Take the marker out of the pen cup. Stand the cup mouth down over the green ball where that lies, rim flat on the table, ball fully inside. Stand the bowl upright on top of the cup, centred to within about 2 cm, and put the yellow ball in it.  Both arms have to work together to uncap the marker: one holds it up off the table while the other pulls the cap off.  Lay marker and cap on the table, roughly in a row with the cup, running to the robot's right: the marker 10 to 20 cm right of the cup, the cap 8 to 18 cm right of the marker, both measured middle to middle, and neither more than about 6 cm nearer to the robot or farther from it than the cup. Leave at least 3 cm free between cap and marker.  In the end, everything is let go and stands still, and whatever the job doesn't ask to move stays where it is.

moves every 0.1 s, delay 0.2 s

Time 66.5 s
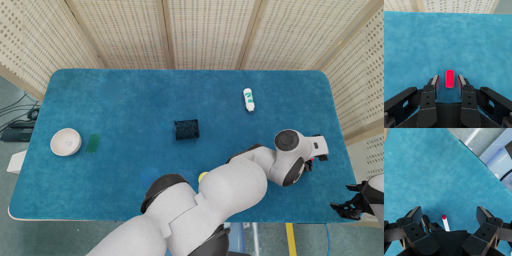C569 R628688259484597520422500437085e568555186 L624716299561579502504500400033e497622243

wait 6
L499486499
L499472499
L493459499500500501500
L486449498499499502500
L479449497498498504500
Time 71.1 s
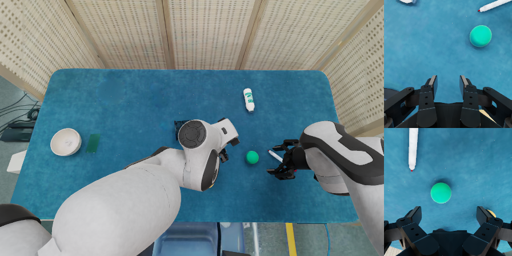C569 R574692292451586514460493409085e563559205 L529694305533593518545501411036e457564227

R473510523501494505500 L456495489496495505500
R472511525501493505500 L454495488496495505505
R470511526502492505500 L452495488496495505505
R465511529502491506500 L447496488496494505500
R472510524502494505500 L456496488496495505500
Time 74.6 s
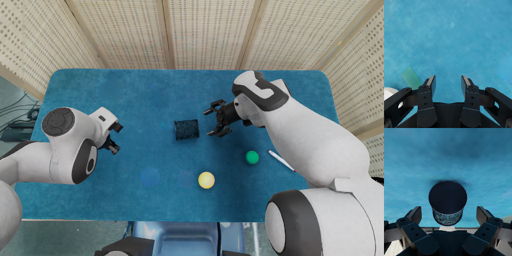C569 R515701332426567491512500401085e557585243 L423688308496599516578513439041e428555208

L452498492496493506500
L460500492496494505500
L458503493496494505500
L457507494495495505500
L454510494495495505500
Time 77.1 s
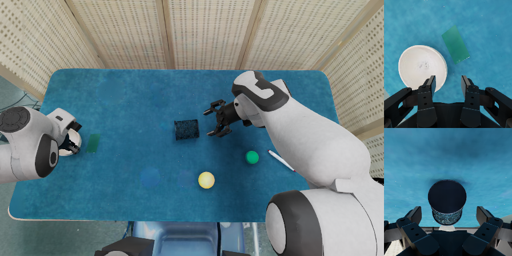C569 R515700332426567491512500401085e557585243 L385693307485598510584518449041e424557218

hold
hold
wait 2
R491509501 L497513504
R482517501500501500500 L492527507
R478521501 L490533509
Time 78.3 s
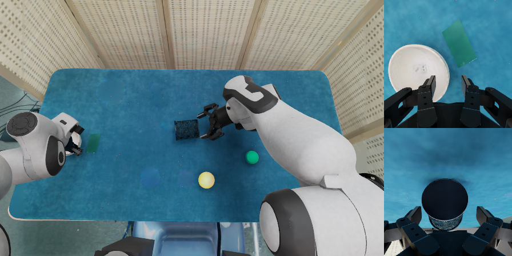C569 R507706330425566490512499401085e555587245 L382705308485598509584518449041e423562230

R484521508 L498501504
R489516509 L499498503
R494511511 L500498502
R496508512 L501498501
R497507512502502499500
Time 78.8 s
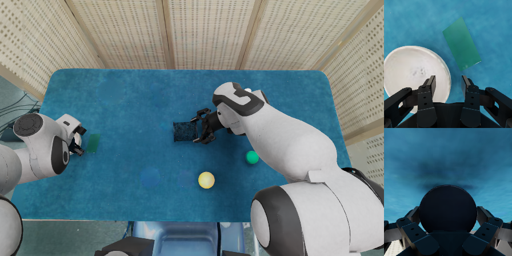C569 R501712328426566489512498401085e552590247 L381709309484598509584518449041e423564235

R496507510
R496507506
R497505503
R499502501500500500460 L500499499500499500460
R501500500500500500460 L500499499500499500460
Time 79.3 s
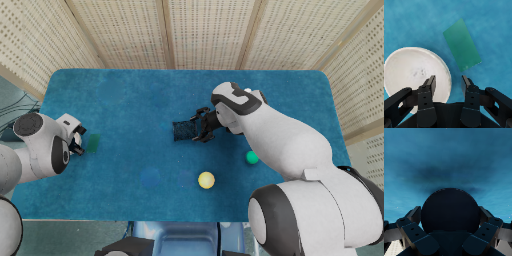C569 R500714331426567492511500401085e552591248 L381709309484598509584518449041e423564235

R502498500500500500460 L500499499500499500463
R502498499500500500460 L500499499500499500471
R502498499500500500460 L500499499500499500480
R502498499500500500460 L500499499500499500488
R502498499 L500499499500499500493
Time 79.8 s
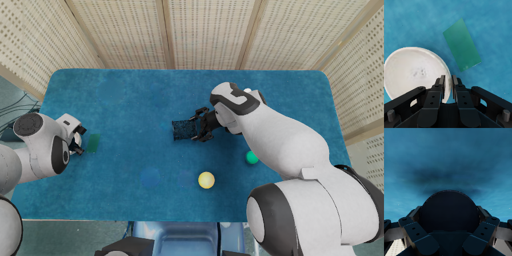C569 R500714331426567492511500401079e551592248 L381709309484598509584518449012e423564235

R502498499 L501499499500499500493
R501498499 L501499499500500500493
R501498499
R501498499
R501498499
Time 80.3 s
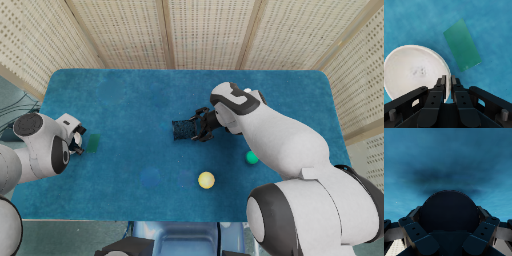C569 R500714331426567492510500401079e551592248 L381709309484598509584518449007e423564235

R501498498
R500485498 L500482499
R500471498 L500464499
R507454494500500494490 L501448499
R514442488500499488490 L502437499
R522447481500499481490 L502451498
R526456476500500475490 L502469497
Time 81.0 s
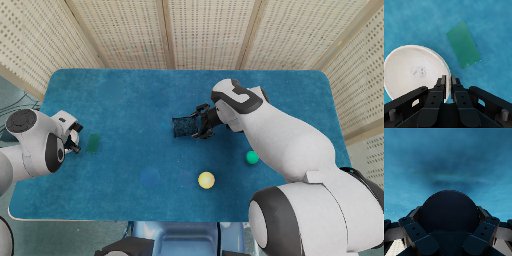C569 R501710333426567494510502401079e552590247 L380704310485598509584518449007e423562231

R528471473501501472490 L501487496
R529483473501501471490 L501499496
R529491473501501471490 L501503497
R531494475502501471490 L500502499
R532494477502502471490
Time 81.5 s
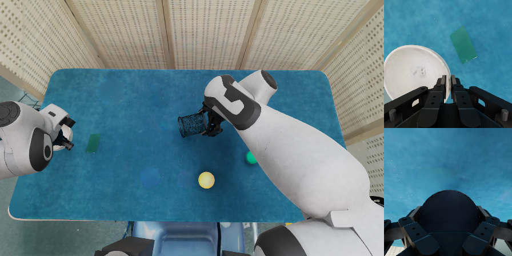C569 R511693329449586495513502401079e548574233 L381691309485598510584518449007e423558219

R532493478503502472490 L498500502
R531492479504502472490 L497500502
R530491480504502472490 L498500502
R530490481504502472490 L498500502
R530490482505502473490 L499500503
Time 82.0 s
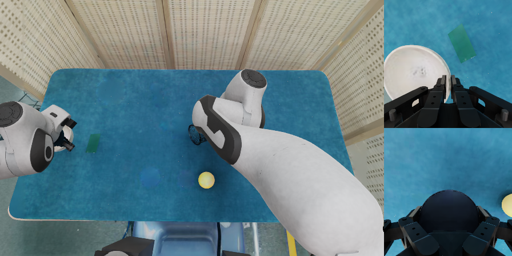C569 R523691322482598498515500401079e544568223 L381691309485598509584518449007e423558219

R530490483505502473490 L499500503
R530490483506502473490 L499500502
R530490483506501473490
R529489482506501473490
R530489481505502473490
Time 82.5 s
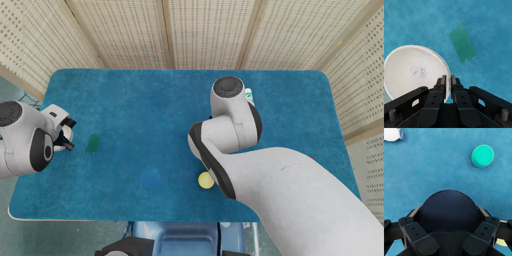C569 R535688317516599502516500401079e542564217 L381691309484598509584518449007e423558219

R531488481505502473490
R522490486504502481490
R521489488504502482490
R520489489504502483490
R521489490504502482490
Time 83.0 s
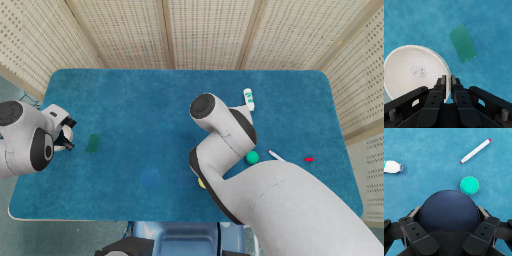C569 R544686312544589507517499401079e541562213 L381692309484598509584518449007e423558220

R515491492503502486490
R513491493503502488490
R512491494504501489490
R513491495504501488490
R512492494504501488490
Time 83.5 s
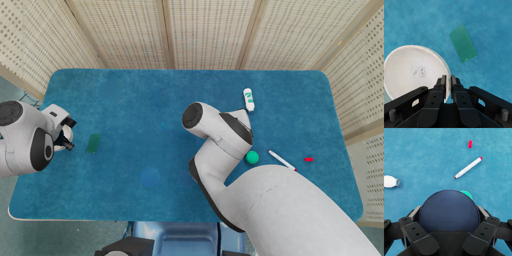C569 R550684309557582508516498401079e540562212 L381692309484598509584518449007e423558220

R512492494504501489490
R511492495504501489490
R510492497504501491490
R507493498504501493490
R505494499504501495490
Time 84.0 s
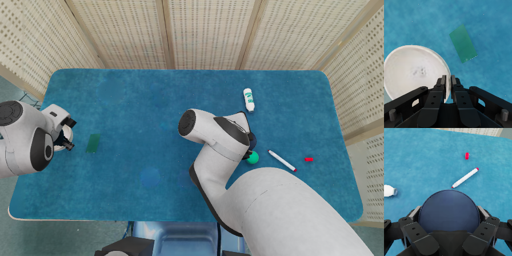C569 R553683307565575509517498401079e540562212 L381692309484598509584518449007e423558220

R504494500503501495490
R503494500503501496490
R503494500503501496490
R502495500503501497490
R501496500
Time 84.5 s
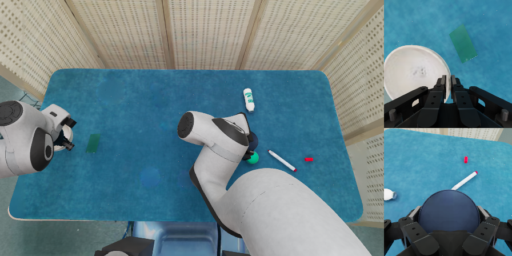C569 R554682307568573510516498401079e539562211 L381692309484598509584518449007e423558220

R501498500
hold
hold
hold
hold
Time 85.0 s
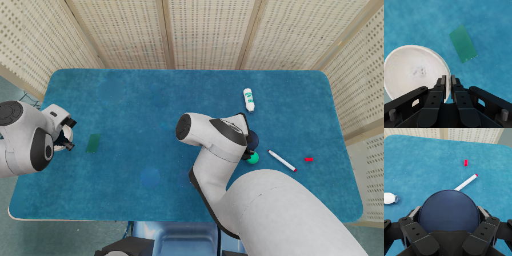C569 R555681307570571511515500401079e539562211 L381692309484598509584518449007e423558220

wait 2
R511506494
R523511489499500502490
R533517485499500503490
R538521484500500505490
R532529487501499506490
R523532490501499506490
R512529495501499505490
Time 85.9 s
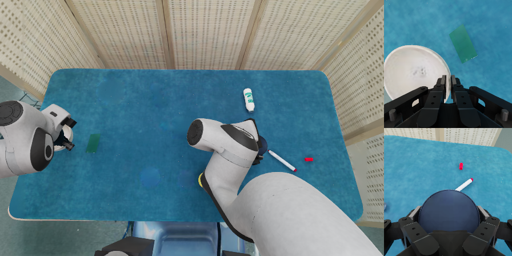C569 R563684303570570509515498401079e541561210 L381692309484598509584518449007e423558220

R504528499501499504490
R500527504
R499527507
R500526507
R501524508
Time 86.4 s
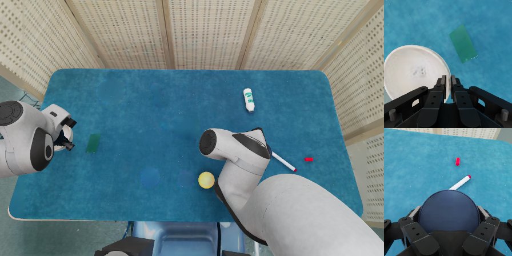C569 R569693299568573510515499401079e543562212 L381692309484598509584518449007e423558220

R501519508
R501517509
R501517510
R501518510
R501518510
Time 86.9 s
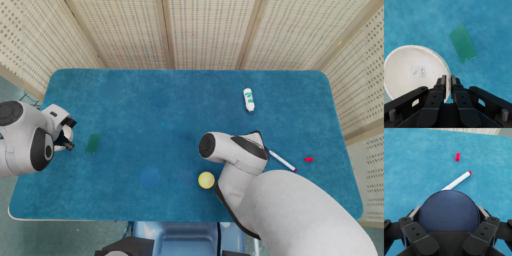C569 R569697298568573510515499401079e541563215 L381692309484598509584518449007e423558220

R500516510
R500513511
R500510511
R500509512
R500509511
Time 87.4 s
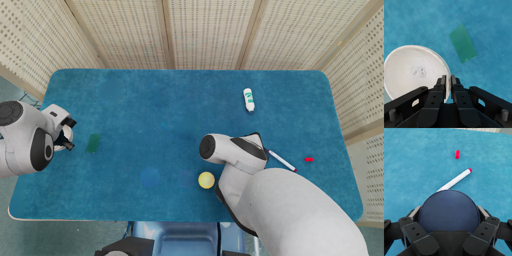C569 R569700298568573510515499401079e540565216 L381691309484598509584518449007e423558220

R500509511
R500508509
R500506507
R499504504500500500514
R498502501500500500506
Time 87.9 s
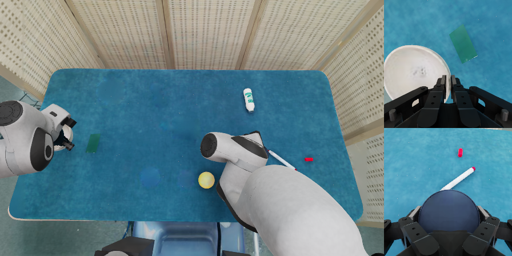C569 R569701300567574510516500401079e539565218 L381691309484598509584518449007e423558220

R499502498500500500506
R499502497
R500500498
R500499498
R500498499
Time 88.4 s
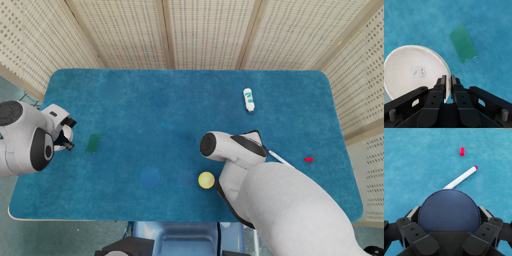C569 R569703301567574511516500401085e539566219 L381691309484598509584518449007e423558220

R500498499
R500498499
R500498499
R500498499
R500498499
R500498499
R500498499
R500498498
R500499498
R500500498
R501500498
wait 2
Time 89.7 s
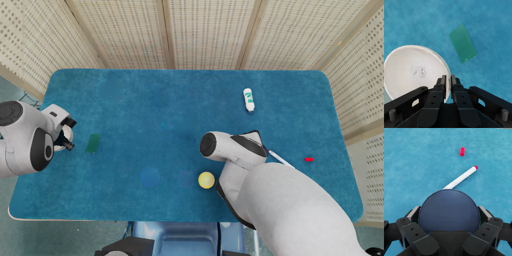C569 R569702301567574511516500401085e539566219 L381691309484598509584518449007e423558220

hold
R497490500 L514498499500504500493
R494480499 L528496497500509500493
R492471498 L542495496500514500493
R490464496 L549493494500516500493
R488461494 L552493494501518500493
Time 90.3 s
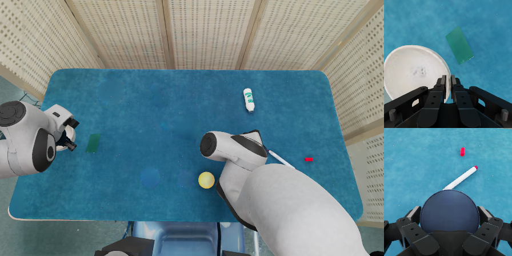C569 R568700301566574512516502401085e540565217 L385691309485598509582518446007e424557218

R489469493496500499500 L539494494501514500493
R494473488496501500500 L538494494501515500493
R501476483496502502500 L539494494501516501493
R506476480496503503500 L544493494500518501493
R505480481495503503500 L537494496500515500493
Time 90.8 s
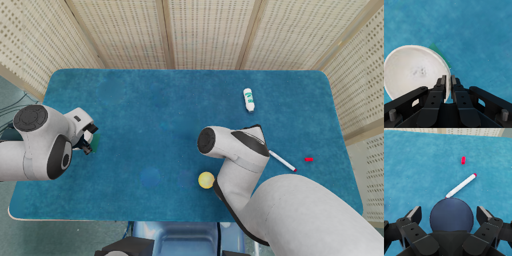C569 R566689302566574514516504401085e545561210 L401689307487598512572517433007e426556212

R516486477495505505500 L539494496500515500493
R526493473496506507500 L540494495500516500493
R536498469496507508500 L545494494500518500493
R530500474496506508500 L537495494500515500493
R529501475497505509500 L539495494500515500493
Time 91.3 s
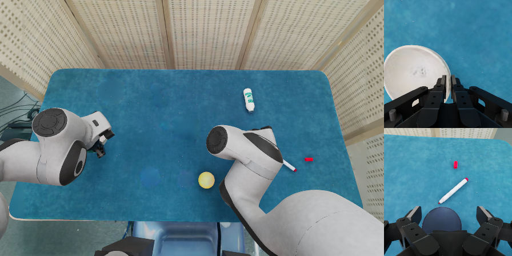C569 R572683296563577510510504401085e551557203 L416687306489598514559518421007e427555207

R528501476498504510500 L540495494500516500493
R531501474498505511500 L545494494500517500493
R525501478498504510500 L538495495499514500493
R526500478498504510500 L540495495499515500493
R527501477499504510500 L541495495499515500493
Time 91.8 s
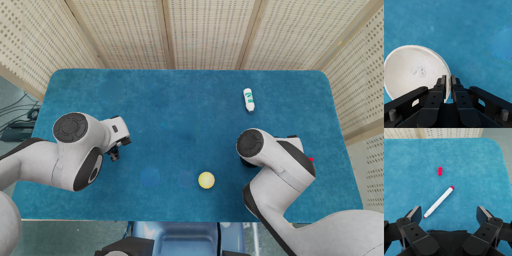C569 R584683289558581504502504400085e558556196 L429686304491598517545519413007e428554203

R531501475499505511500 L546495494499517499493
R525502479499504510500 L539496495499514499493
R526501479499504510500 L541495494499514499493
R527501479499504511500 L542495494499515499493
R531501477499505511500 L547495494499517499493
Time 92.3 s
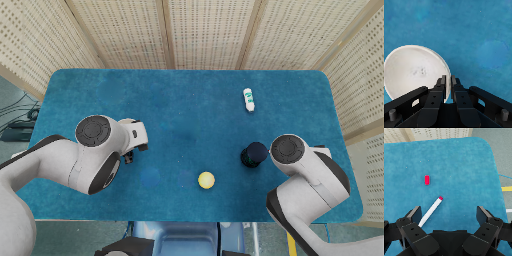C569 R597683280550587500494504400085e564555188 L446684302493598518528519406007e430554200

R525501481499504510500 L540496496499514498493
R526501480499504510500 L541495496499514499493
R527501480499504511500 L543495497499515499493
R531502478499505512500 L548493498499517499493
R526502482500504510500 L541494499499514499493
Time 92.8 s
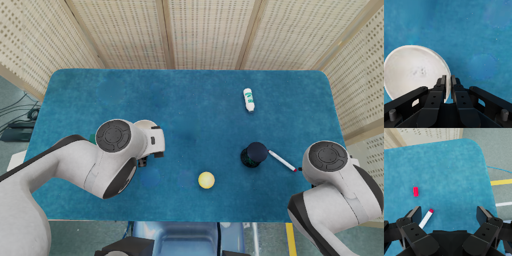C569 R609683272542591497486503401085e569555182 L460683300497598519512519403007e431554199

R528501481500504510500 L542494499499514499493
R529501481500504510500 L544495500498515499493
R532501479500505511500 L549495499498517500493
R527501484500504509500 L542497501498514500493
R518499492500502506500 L544498501498514500493
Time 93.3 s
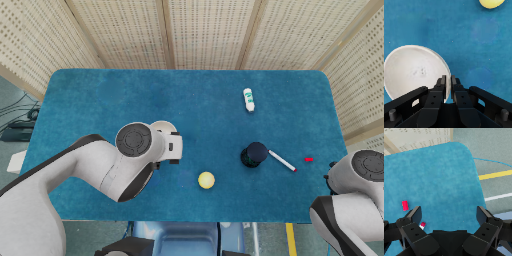C569 R619684265533594495479501402085e571555177 L473680298500598520497520402007e432554199

R508499500500500503500 L546500502498515500493
R502499504 L551501502498517500493
R501500505 L544502503498514499493
R501500504 L546502502497514500493
R501500504 L548502502497515500493
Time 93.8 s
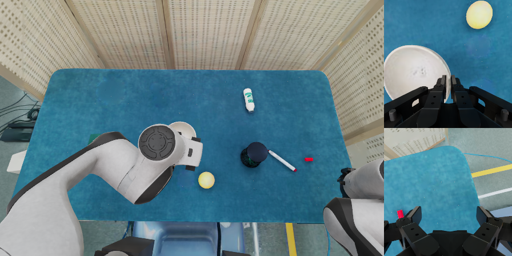C569 R626684260527596494475501403085e573556175 L489677296504598520478520405007e434554200

R501500504 L553501502497516500493
R502500503 L546501502498514500493
R502501502 L547502502498514500493
R501501501 L549502502497515500493
L553501501497517500493
